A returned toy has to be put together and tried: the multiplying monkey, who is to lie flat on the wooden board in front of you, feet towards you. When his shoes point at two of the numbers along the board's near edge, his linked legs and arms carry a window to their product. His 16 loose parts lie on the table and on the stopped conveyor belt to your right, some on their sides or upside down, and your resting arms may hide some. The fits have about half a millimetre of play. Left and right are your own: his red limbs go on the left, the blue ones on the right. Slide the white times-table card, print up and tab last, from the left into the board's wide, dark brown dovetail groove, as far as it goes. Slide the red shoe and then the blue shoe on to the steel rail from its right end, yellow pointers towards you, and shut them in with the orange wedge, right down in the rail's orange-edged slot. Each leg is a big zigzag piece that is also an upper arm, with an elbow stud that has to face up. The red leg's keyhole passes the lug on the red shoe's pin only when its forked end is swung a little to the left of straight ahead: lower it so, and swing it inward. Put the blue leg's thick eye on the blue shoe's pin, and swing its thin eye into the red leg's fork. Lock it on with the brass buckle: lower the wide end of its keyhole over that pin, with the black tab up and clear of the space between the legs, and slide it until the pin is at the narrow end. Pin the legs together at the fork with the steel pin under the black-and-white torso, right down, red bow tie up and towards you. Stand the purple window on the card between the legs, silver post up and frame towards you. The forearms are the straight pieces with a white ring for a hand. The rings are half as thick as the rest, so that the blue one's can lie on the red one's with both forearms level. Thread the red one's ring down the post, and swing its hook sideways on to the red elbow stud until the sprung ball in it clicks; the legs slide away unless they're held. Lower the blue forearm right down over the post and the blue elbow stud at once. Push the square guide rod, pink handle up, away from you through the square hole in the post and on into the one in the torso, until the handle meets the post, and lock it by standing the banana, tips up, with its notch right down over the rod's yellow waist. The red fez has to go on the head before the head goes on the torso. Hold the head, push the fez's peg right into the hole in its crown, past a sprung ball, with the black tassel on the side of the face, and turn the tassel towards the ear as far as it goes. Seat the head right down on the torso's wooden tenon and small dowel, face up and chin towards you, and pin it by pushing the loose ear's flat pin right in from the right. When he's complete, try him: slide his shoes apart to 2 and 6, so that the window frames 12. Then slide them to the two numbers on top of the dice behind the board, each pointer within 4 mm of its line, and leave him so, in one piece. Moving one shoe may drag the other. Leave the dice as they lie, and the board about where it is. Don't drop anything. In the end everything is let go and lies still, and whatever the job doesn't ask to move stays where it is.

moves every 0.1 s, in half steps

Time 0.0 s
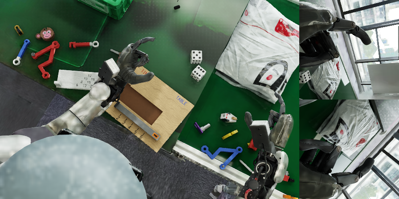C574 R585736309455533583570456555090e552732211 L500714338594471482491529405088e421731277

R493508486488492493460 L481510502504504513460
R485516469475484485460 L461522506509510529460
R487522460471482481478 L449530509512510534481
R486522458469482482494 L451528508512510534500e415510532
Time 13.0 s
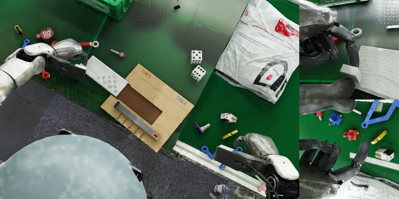C574 R568754274473595486507517598043e578718193 L436781359531592475437500422009e377719305

L505502493
L507502492
L508502489
L510502489
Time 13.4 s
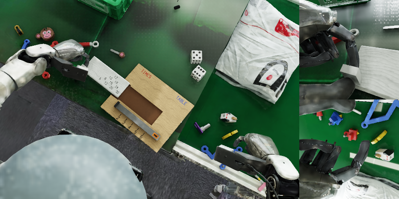C574 R568754274473595486507517598043e578718193 L438781358530592476437500422009e376720304

L510504489
L510502489
L508502489
L508502489
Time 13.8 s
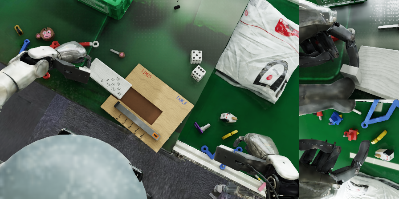C574 R568754274473595486507517598043e578718193 L440781357530592476437500422009e376720303

L507502492
L506502490
L506502490
L505502493
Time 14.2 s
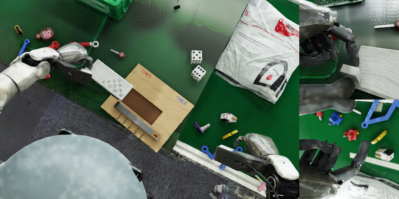C574 R568754274473595486507517598043e578718193 L441781355530592476437500422009e376721302

L502502495
L501502497
hold
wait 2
L491502504
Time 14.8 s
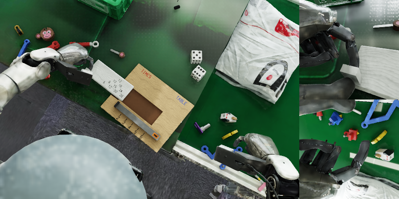C574 R568754274473595486507517598043e578718193 L442781355530592475437500422009e376721302

L485500510
L479498517
L478496519
L478496519
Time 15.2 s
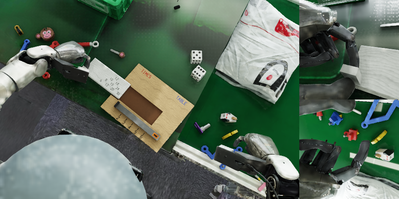C574 R568754274473595486507517598043e578718193 L438782357530592475437499422009e376720304

L482496518
L486496513
L490496511
L489496510
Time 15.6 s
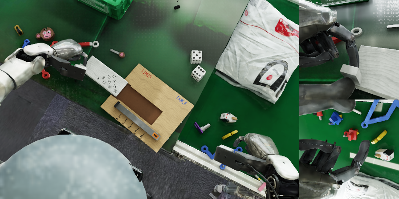C574 R568754274473595486507517598043e578718193 L436781359530592475437499422009e376719305

L487496511
L490496511
L494492510
L495486507
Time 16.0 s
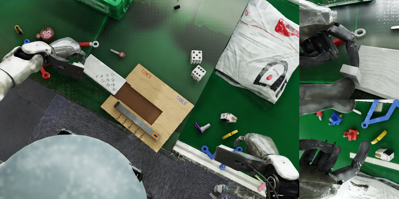C574 R568754274473595486507517598043e578718193 L434780361530592475437499422009e376718305

L495490504
L496496502
hold
hold
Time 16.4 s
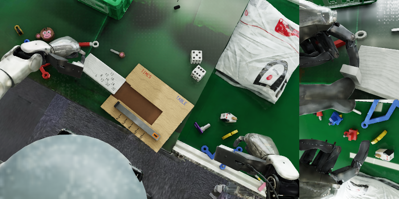C574 R568754274473595486507517598043e578718193 L434779361530592475437500422009e375718305

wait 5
L500500500500504504495
L502498499502506508495
L504496503503504505495
hold
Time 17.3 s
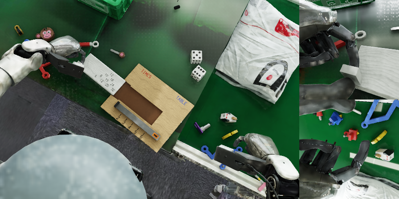C574 R568754274473595486507517598043e578718193 L434779361527593475435498424009e375718306

hold
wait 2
L500504500
L502508499
L505508497
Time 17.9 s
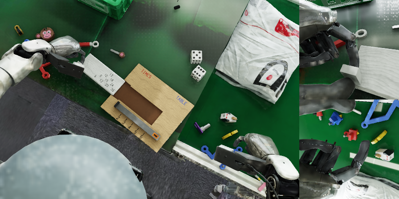C574 R568754274473595486507517598043e578718193 L434780361526593475435498424009e375718306

L505506497
L505504497
L505504497
L504506498
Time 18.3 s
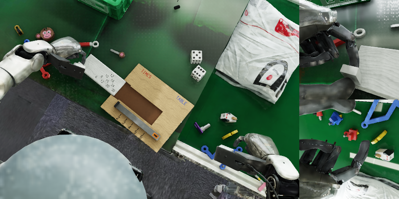C574 R568754274473595486507517598043e578718193 L434781361526593475435498424009e376718306

L504508498
L506506495
L509502491
L511502490
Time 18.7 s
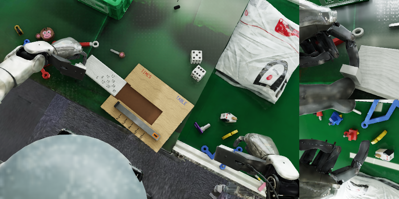C574 R568754274473595486507517598043e578718193 L435782360526593476435498424009e377718306

L511502490
L513502489
L513502489
L513502489e496498502
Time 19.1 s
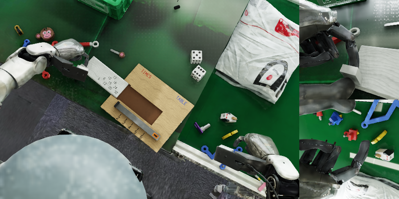C574 R568754274473595486507517598043e578718193 L437782359526593476435498424009e377719305

L512502488e496498502
L511498490
L511498490
L511500490
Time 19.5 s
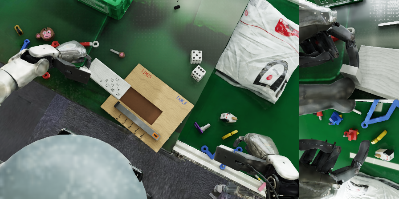C574 R568754274473595486507517598043e578718193 L439782357526593476435498424009e376719305

L511502490
L509502491
L509500491
L511500490
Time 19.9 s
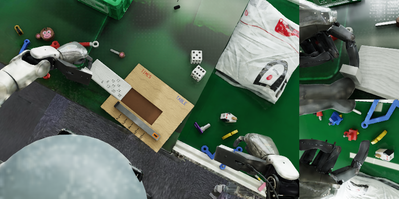C574 R568754274473595486507517598043e578718193 L440782356526594476435498424009e376719305

L511500490
L508500494
L505500496
hold
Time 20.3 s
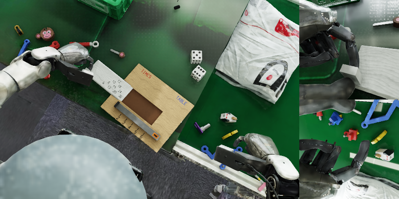C574 R568754274473595486507517598043e578718193 L441782355526593475435498424009e376720304

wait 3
L513500489
L523500482
L527500478
L527500478500500500495
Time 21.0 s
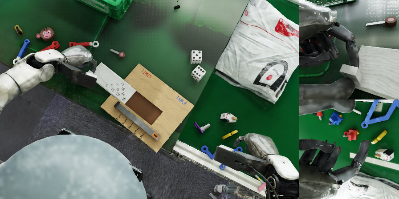C574 R568754274473595486507517598043e578718193 L445782352526593476436498424009e377721303

L530500474
L530500474
L534500470
L536500469
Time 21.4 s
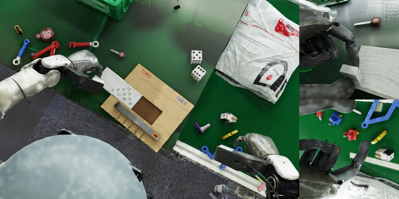C574 R568754274473595486507517598043e578718193 L451782347526594476436498423009e378723301

L538500468
L538500468
L540500467
L540500467
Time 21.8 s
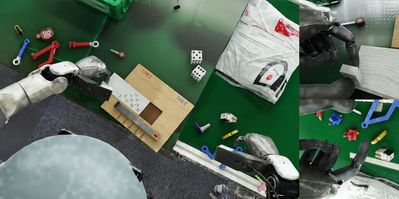C574 R568754274473595486507517598043e578718193 L458782342526594476436498423009e380725299

L536500469
L530500474
L524500480
L514500489
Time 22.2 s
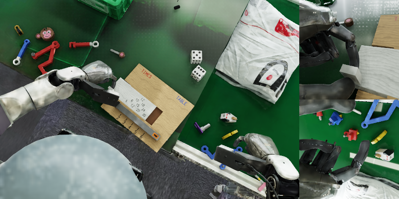C574 R568754274473595486507517598043e578718193 L463782337526593475436498423009e383727297

L513500489
L513500489
L513500489
L511500490
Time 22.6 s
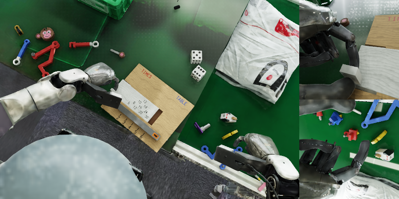C574 R568754274473595486507517598043e578718193 L466782335526593475436498424009e384727296

L509500491
L510500493
L511500490
L509500491
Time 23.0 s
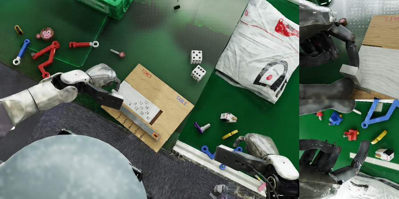C574 R568754274473595486507517598043e578718193 L467782334526593476436498423009e385728296

L508500494
hold
hold
hold
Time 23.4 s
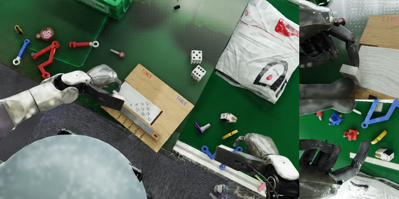C574 R568754274473595486507517598043e578718193 L468782333526593475436498424009e385728295

hold
L504500498
L506500495
L506500495
L506500495
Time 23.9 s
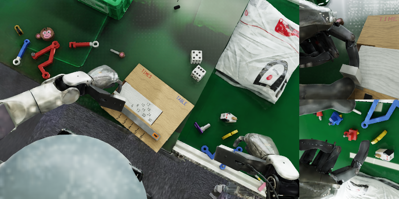C574 R568754274473595486507517598043e578718193 L469782332526593475435498424009e386728295

L505498496
L505498496
L503500496
hold
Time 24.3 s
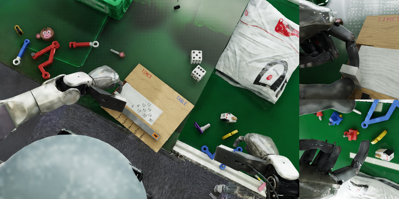C574 R568754274473595486507517598043e578718193 L470782332526593475435498424009e386728295

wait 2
L501500497500498500519
L501500497500500500519
L502500499500500500511
hold
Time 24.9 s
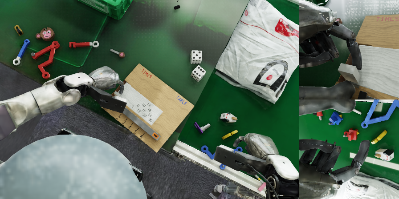C574 R568754274473595486507517598043e578718193 L470782331526593475436498424019e386728295

hold
hold
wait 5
R518522509498506487500 L496482502
R536544520499512474500 L494464505
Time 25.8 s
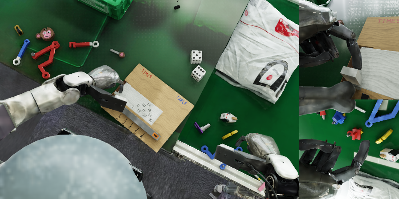C574 R572757276479597486511517598043e577719193 L470780332526594476436498423019e385728295

R523534516498508483500 L495470504
R519530515499508485500 L478468510499504503521
R529538519500510478500 L461456516498508505521
R524538517500508482500 L460454524500508504511
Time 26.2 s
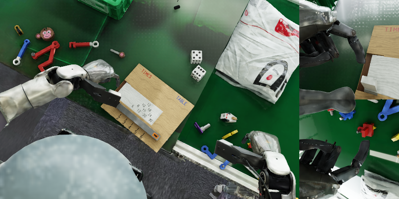C574 R578764279493599486520515597043e576720196 L465772334523594474433495426036e380725298

R521534516499508485500 L458458523501510506500
R524534517498510483500 L451458524499512507500
R524534517499510480500 L447454528500512509500
R515522513500506487500 L465470519501508506500
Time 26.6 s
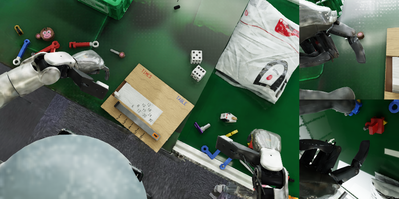C574 R583771282505599486529513595043e574722199 L455764339515595472428491431037e373719303

R513524514499506489500 L465470519500506504500
R524532517501508484500 L455462517498510505500
R522536518500508482500 L447452528501512506500
R512524512498506487500 L465470519501508506500
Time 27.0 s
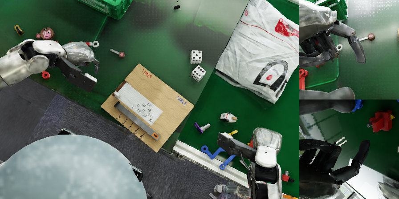C574 R588777284515598485535509593043e571723202 L447757343509595470424487436037e368713307

R513522514498506487500 L465470519501508506500
R521528516501508484500 L460464517498512505500
R517530516499506485500 L456462524501510506500
R513526514498506487500 L462470518499506507500
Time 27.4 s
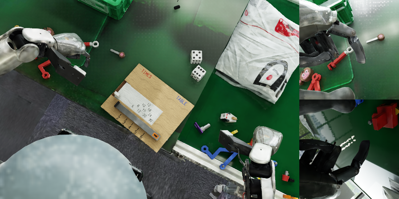C574 R593783286525595483541506591043e569724207 L439750347503595469421484441037e364707310

R505512511502504495500 L478484510
R505512511502502495500 L495494503
R511518510500504491500
R509518509497504490500
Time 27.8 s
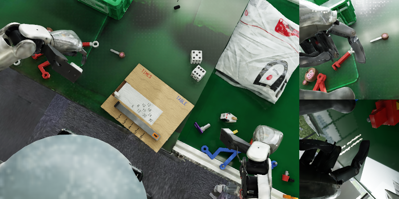C574 R595786288530594482543503590043e567725209 L437749348502595469421483442037e363705311

R507514510498504492500
R504510509502502495500
R503508507500502496500
R503508505
